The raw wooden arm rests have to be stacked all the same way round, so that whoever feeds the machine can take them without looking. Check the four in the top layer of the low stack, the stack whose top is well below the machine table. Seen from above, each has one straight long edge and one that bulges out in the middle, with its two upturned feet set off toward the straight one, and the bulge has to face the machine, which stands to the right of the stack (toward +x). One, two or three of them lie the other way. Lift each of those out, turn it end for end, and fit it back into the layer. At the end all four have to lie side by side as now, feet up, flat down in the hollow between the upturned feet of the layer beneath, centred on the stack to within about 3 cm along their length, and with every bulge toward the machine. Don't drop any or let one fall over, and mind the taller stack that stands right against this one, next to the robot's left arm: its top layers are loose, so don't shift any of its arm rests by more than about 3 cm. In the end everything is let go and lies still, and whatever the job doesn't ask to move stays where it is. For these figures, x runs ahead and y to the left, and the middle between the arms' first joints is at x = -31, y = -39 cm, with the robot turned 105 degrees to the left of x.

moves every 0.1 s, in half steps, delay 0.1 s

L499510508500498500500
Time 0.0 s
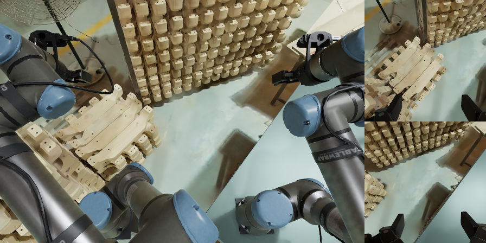C560 R596641371499589546600499503087 L419638367498588547600502502087

L500520516498496500500
L498548540494490499500
L498570557492486499500
L496600581490482497500
L495614591490478497500
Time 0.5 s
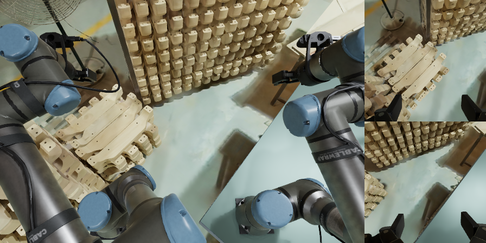C560 R596641371499589546600499503087 L419648375495590544600501509087

L494626601487476495500
L494626601487476495500
L494626603487476495500
L496626603489476495500
L496624603489476495500
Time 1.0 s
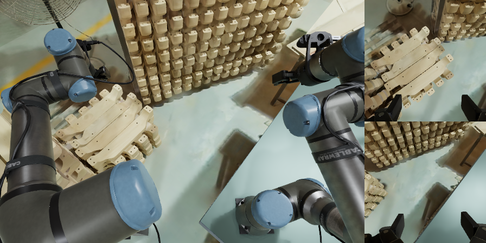C560 R596641371499589546600499503087 L417676398491594534596499527087

L494624603489476495500
L494626603489476493500
L494626603489476493500
L496626603489476493500
L496624603489476493500
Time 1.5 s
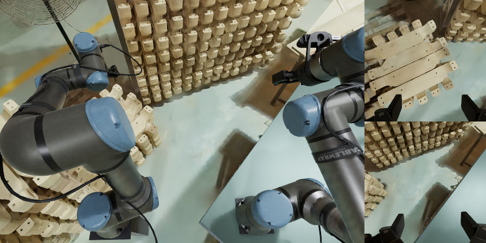C560 R596641371499589546600499503087 L416704421490597524589498545087

L496624603491476493500
L494624603491476493500
L496628603491478493500
L496628601491478491500
L498632597491478491500
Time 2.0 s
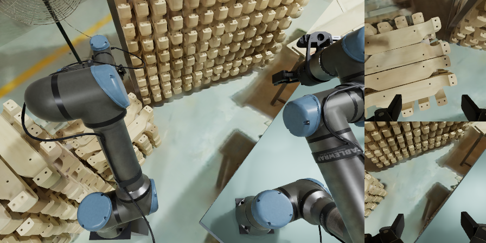C560 R596641371499589546600499503087 L415733445492599515579497561087

L499632595493478491500
L503638590493480493500
L505640586495482492500
L506646578495484492500
L507646570495486492500
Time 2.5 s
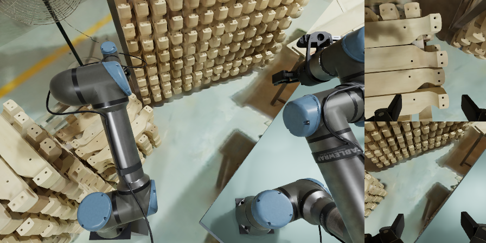C560 R596641371499589546600499503087 L415767468497600509567495574087

L510644557495490494500
L511642551498492496500
L512620535
L511600527500496498500
L509564513
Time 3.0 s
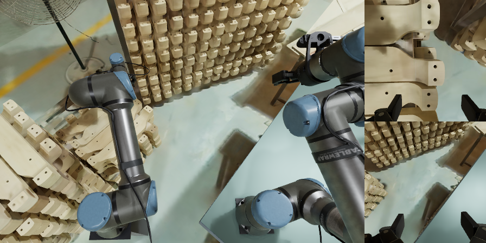C560 R596641371499589546600499503087 L417794478499600507563495578087

L507544509
L504520502
L502510502
hold
hold
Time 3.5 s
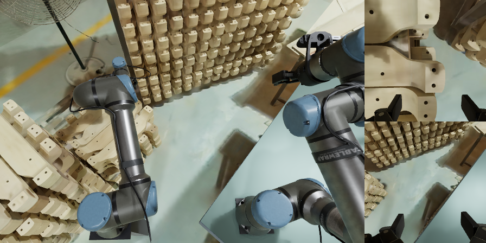C560 R596641371499589546600499503087 L418801479500600507562495578087

L498516502
L496530504
L493560511502500502500
L489578515
L489582513504500502500
L489570511
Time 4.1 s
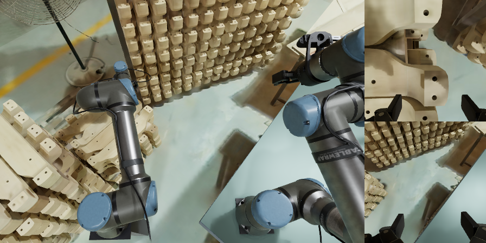C560 R596641371499589546600499503087 L417812481499600508562494578087

L493548507
L495534507
L498510502500500500486
L498500500500500500486
L500488498500500500460
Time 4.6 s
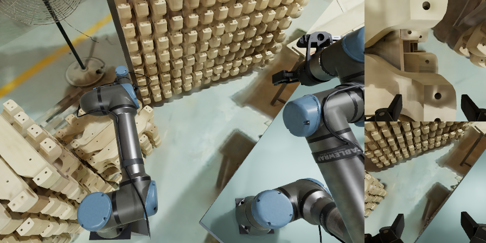C560 R596641371499589546600499503087 L415820483499600509562493578080

L498480500502500500460
L500474504502500500460
L501474506502500500460
L510474521500500500460
L519476532500500500460
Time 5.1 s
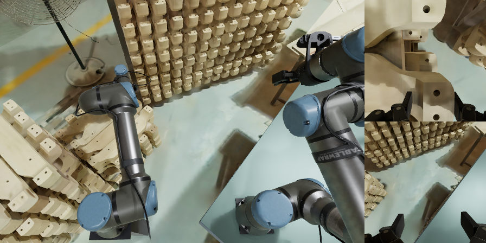C560 R596641371499589546600499503087 L416817482499600509562493578059

L528482543500500500460
L530496539500500500460
L521502528502500500460
L512506517502500500460
L505506506500500500529
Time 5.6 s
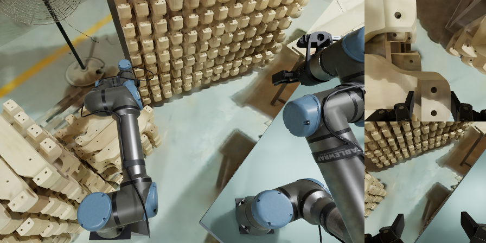C560 R596641371499589546600499503087 L421815490499600509562493578054

L502506504500500500529
L502498502500500500529
L500496498500500500521
L500474498500504500507
L500454500500506500500
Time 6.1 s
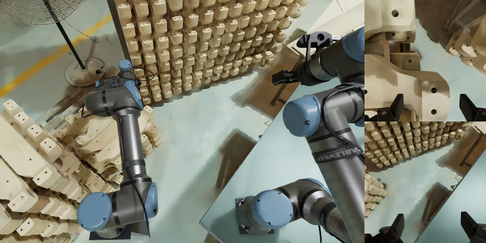C560 R596641371499589546600499503087 L421815490499600509562493578083

L498452500500552502500
L498466498498592504500
L498482496499628506500
L498490496501630506500
L498498496503632506500
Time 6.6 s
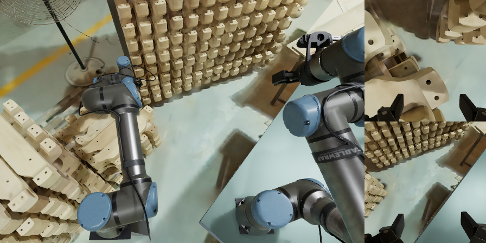C560 R596641371499589546600499503087 L421808489502600508595496530083

L498502496502632504500
L498504498502618504500
L498506498502604504500
L500508496502558502500
L500506498500524500500
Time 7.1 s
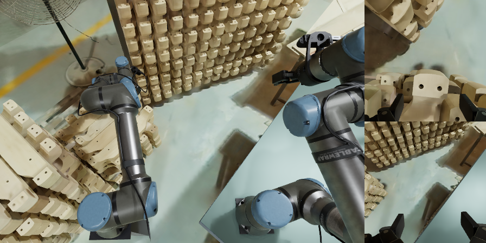C560 R596641371499589546600499503087 L421809489506600506581499442083

L498504498
hold
hold
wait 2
L500512500
L502524502
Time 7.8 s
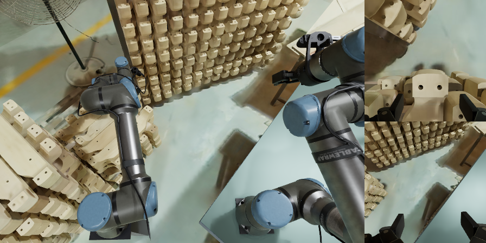C560 R596641371499589546600499503087 L421809488506600506578499438083

L502546504502500502500
L503560506
L504562504
L502554504
L502536502
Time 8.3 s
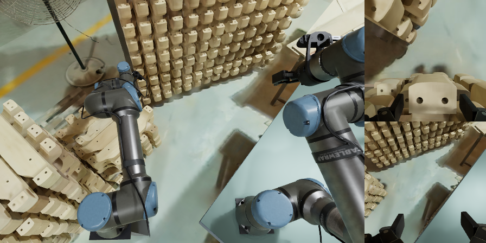C560 R596641371499589546600499503087 L421820489505600507578500438083

L502524502
L502506500500500502460
L502496502500500502460
L500484500500500502460
L500474504502500500460
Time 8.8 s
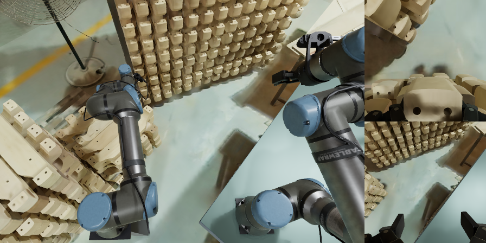C560 R596641371499589546600499503087 L421824489505600506578500438063

L500478504502500500460
L501486506502500500460
L499490506502500500460
L499490506
L499490506
L499492506
L499492506
L498494504
L500494504
L500494504
L500494504
L498494504
L500496502
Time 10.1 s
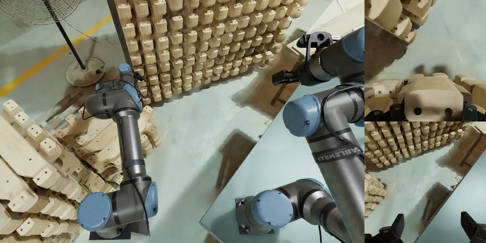C560 R596641371499589546600499503087 L421822489505600507578500438062

L500496502
hold
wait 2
L500488500
L500476500502500498490
L498444496508500495490
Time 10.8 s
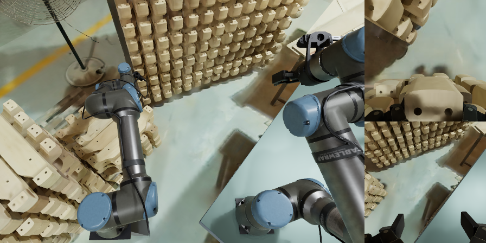C560 R596641371499589546600499503087 L421820489505600508578501438062

L496420496511500491490
L493384493515500488490
L491364491517500486490
L488348485517500486490
L486346485517500486490
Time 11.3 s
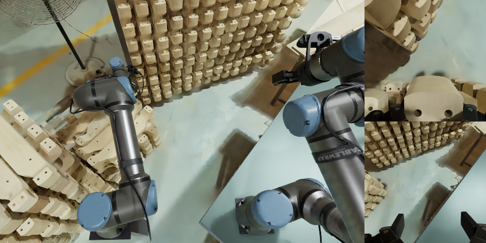C560 R596641371499589546600499503087 L420797488513598517578500438062

L484348481517500486490
L484350478517500486490
L477356472513500489490
L475360468511500491490
L468366461509500493490
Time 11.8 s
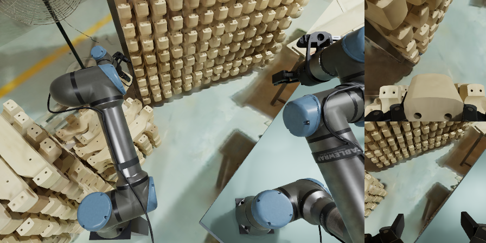C560 R596641371499589546600499503087 L416763483523593529578500438062

L467370455507500493490
L458376446506500495490
L456378442
L454388440502500498490
L456394444502500498490
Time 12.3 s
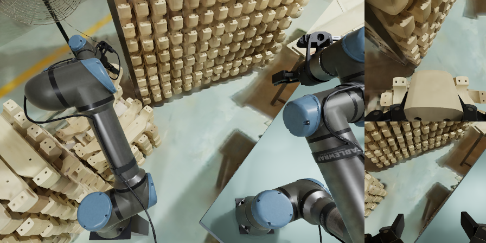C560 R596641371499589546600499503087 L407734472526591533578500438062

L461410450504500496490
L463416453
L465422455504500498490
L465422455504500498490
L470414459500500500490
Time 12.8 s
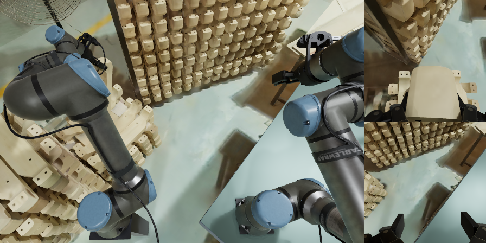C560 R596641371499589546600499503087 L398713461528589535578500438062

L470404463
L475400470494494505490
L475402474492490505490
L482430484492468505490
L487454489494452503490
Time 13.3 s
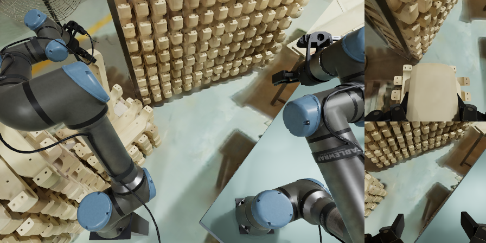C560 R596641371499589546600499503087 L392693453525591534581499442062

L492484497498420500490
L492494501498402498490
L494502501500384498490
L492500501500380498490
L494500501500376498490
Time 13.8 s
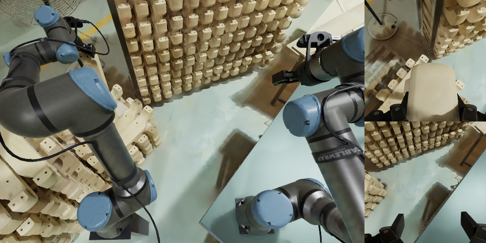C560 R596641371499589546600499503087 L390689452498592539600498508062

L492500501502376496490
L492502501502376496490
L492504499502376498490
L494504499500376498490
L494504499502376498490
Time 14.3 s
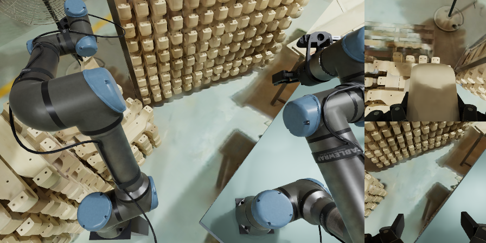C560 R596641371499589546600499503087 L389689452468592522548496588062

L494504499502378498490
L494504499504378500490
L496504498502384502490
L496504498502390502490
L505512508502410500490
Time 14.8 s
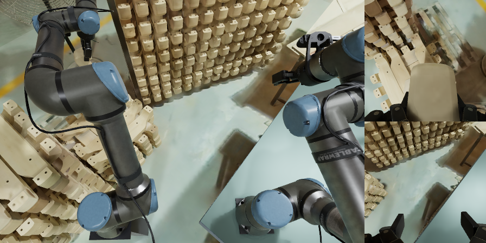C560 R596641371499589546600499503087 L388689451463592488456494589062

L512518519502426500490
L528534541502456498490
L540544558502474500490
L553554571502492498490
L554554573
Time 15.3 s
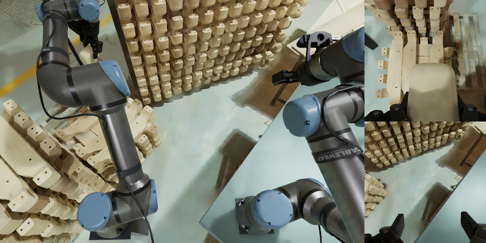C560 R596641371499589546600499503087 L393694459472593476422493562062

L549550565502500498490
L542544558
L530532539
L521524526
L509514509
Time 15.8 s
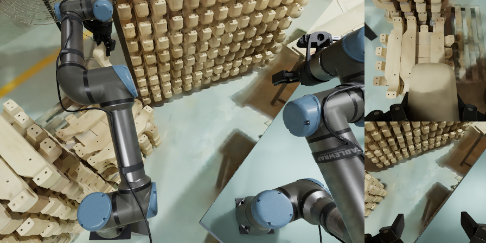C560 R596641371499589546600499503087 L403704472473593477421493561062

L503508506
hold
L500504500
hold
hold
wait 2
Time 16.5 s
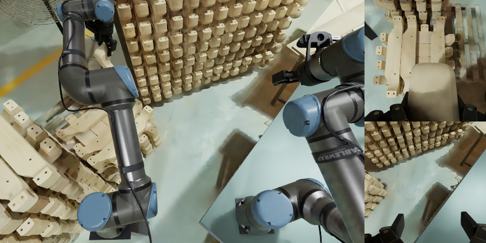C560 R596641371499589546600499503087 L403704473473593477421493561062

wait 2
L491506489
L482512480
L461516454
L445512437
L435512418
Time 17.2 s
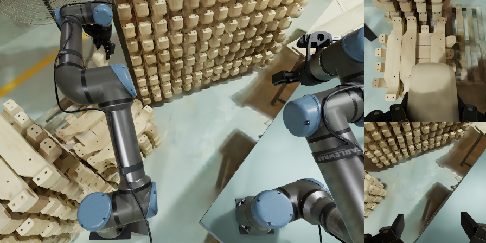C560 R596641371499589546600499503087 L398708466473593476421493561062

L434510418
L431508416
L431510414498500502490
L427514409494500505490
L424520405491500507490
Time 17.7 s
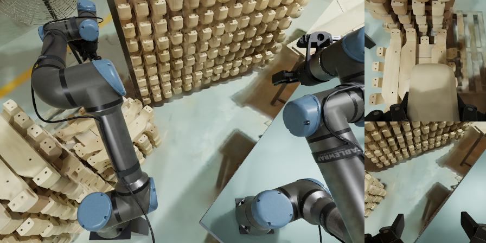C560 R596641371499589546600499503087 L384711449473593476421493561062

L417528396489498509490
L413532392487498509490
L411540390485498512490
L411544390485500512490
L415554392485500512490
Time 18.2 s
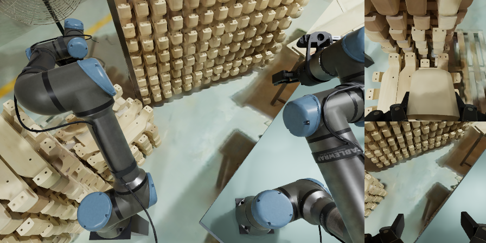C560 R596641371499589546600499503087 L365719426466588466421493561062

L415560394485498512490
L418570400483498512490
L420578404483498514490
L424590407483500512490
L429596411483498512490
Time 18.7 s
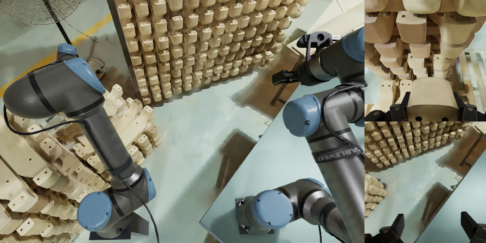C560 R596641371499589546600499503087 L345735401457578455421492561062

L440610428485498510490
L450620441487498509490
L468634465490500505490
L480636478492500503490
L491638493
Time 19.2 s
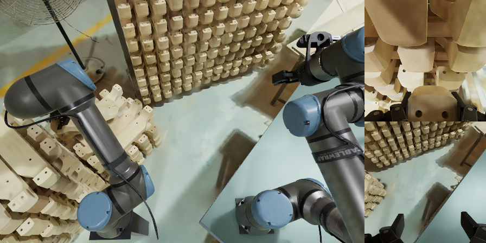C560 R596641371499589546600499503087 L334759389453571448421493561062

L492634497496500502490
L494620499
L494604497
L496592496
L493592495496500500490
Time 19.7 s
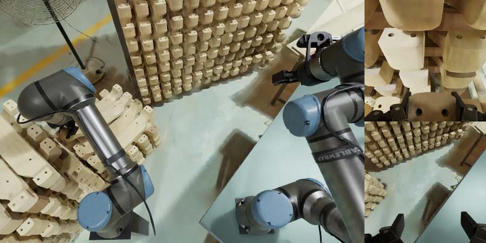C560 R596641371499589546600499503087 L332786389452569446421493561062

L496592496
L493590495
L495582494
L493574495
L495552494
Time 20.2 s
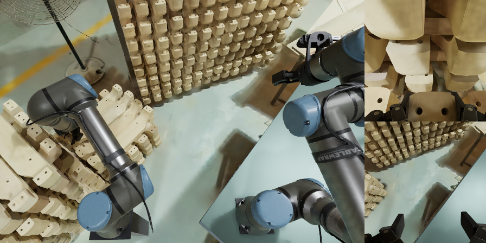C560 R596641371499589546600499503087 L331806389452568445421494561062

L497536494
L500518496
L502510498
hold
hold
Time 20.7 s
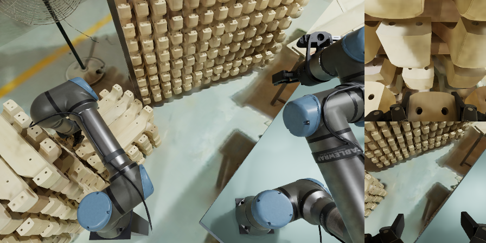C560 R596641371499589546600499503087 L330812388452568445421494561062

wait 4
L500508498498500500521
L500514498498500500521
L500512500498500500521
L500504500500500500514
L503488506
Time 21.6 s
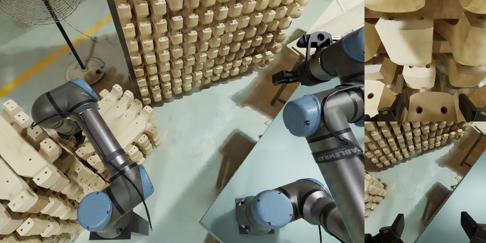C560 R596641371499589546600499503087 L330813388452568445421494561082

L507478509502500500500
L517444524504500498500
L526420536506500497500
L537396549509500493500
L543390552511500491500
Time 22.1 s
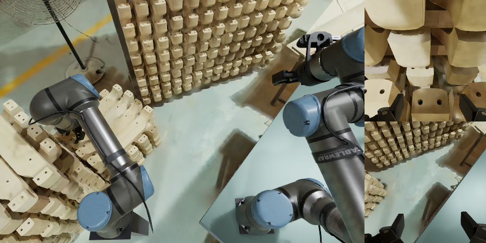C560 R596641371499589546600499503087 L334803392453570446421495562083

L556386557518500482500
L564386558524500478500
L570394557527502473500
L570400553529502471500
L561418544525502473500
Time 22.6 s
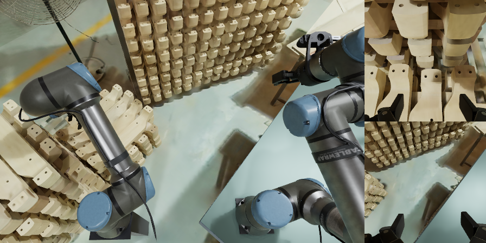C560 R596641371499589546600499503087 L348779405465584458421497561083

L550430537522500478500
L530456523513500487500
L520468516509500491500
L507486507
L502492504
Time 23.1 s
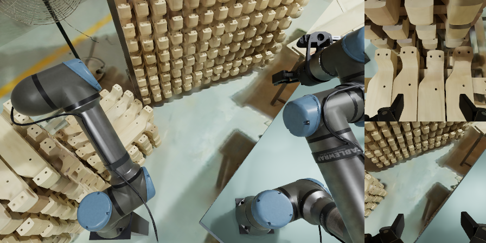C560 R596641371499589546600499503087 L357767411477592470421500562083

hold
hold
hold
hold
hold
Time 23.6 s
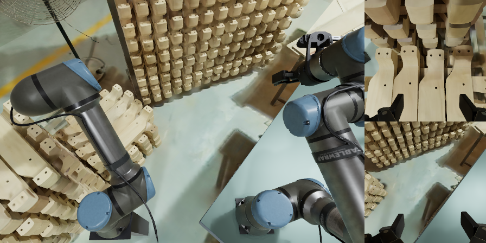C560 R596641371499589546600499503087 L357767411477593470421500562083

hold
hold
hold
hold
hold
